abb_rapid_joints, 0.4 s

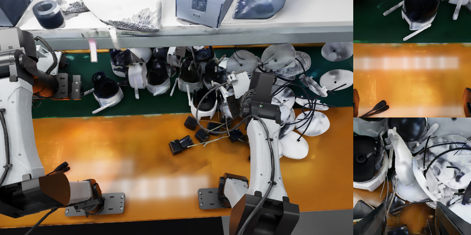R joints -14 57 51 -40 -8 -30, 293 -280 209, 71 -3 -71, 22 -94 26, 47. L joints 12 76 97 -85 6 11, 270 271 308, 45 0 -89, 0 -100 0, 98. Camera -143 -39 829, 51 -3 -86, -5 -100 1
T_ROB_R: MoveAbsJ [-14.4,57.3,51.5,-39.7,-8.2,-29.8], vmax, fine, tool0;
T_ROB_R: g_MoveTo 47.1;
T_ROB_L: MoveAbsJ [11.9,76.2,97.2,-84.7,5.7,10.8], vmax, fine, tool0;
T_ROB_L: g_MoveTo 98.2;

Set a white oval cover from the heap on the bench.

T_ROB_R: MoveAbsJ [-17.5,53.7,31.0,-14.9,-15.6,-44.1], vmax, fine, tool0;
T_ROB_R: g_MoveTo 46.0;
